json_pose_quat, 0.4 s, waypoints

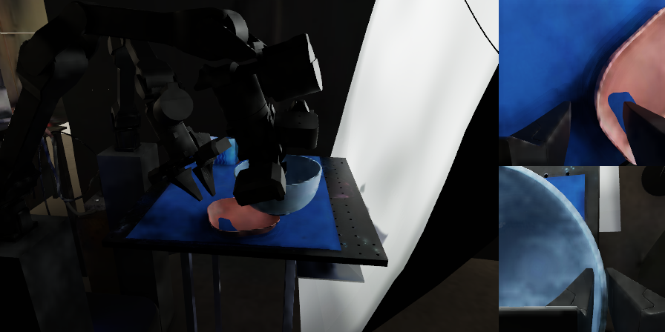R 500 -280 126, 33 23 -92, 1 -97 -24, 6. L 348 -139 47, 47 -13 -87, 84 -25 49, 31. Camera 511 -755 354, -11 92 -37, 99 11 0
{"right": {"position": [0.500, -0.280, 0.126], "rotation": [0.118, -0.979, 0.014, -0.165], "gripper": 0.006}, "left": {"position": [0.348, -0.139, 0.047], "rotation": [0.198, 0.777, 0.577, 0.154], "gripper": 0.031}}

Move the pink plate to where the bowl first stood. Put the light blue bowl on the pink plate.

{"right": {"position": [0.471, -0.264, 0.116], "rotation": [0.117, -0.979, 0.013, -0.168], "gripper": 0.000}, "left": {"position": [0.321, -0.052, 0.103], "rotation": [0.110, 0.891, 0.407, 0.171], "gripper": 0.058}}
